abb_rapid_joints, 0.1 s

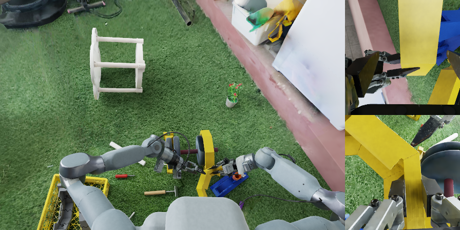R joints -23 25 -48 95 16 29 -44, 315 -117 263, -9 81 -58, 88 34 34, 17. L joints 1 -46 71 -94 57 -42 -12, 295 -64 291, -30 -83 -48, 16 45 -88, 80. Camera 63 58 1472, 43 2 -90, 3 -100 -1
T_ROB_R: MoveAbsJ [-22.6,25.1,-47.6,95.0,15.8,29.3,-44.4], vmax, fine, tool0;
T_ROB_R: g_MoveTo 17.0;
T_ROB_L: MoveAbsJ [1.4,-46.3,71.4,-93.5,56.7,-42.3,-11.7], vmax, fine, tool0;
T_ROB_L: g_MoveTo 79.9;

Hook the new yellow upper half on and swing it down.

T_ROB_R: g_MoveTo 0.0;
T_ROB_L: MoveAbsJ [1.3,-49.8,74.2,-90.8,56.3,-39.7,-12.7], vmax, fine, tool0;
T_ROB_L: g_MoveTo 80.1;
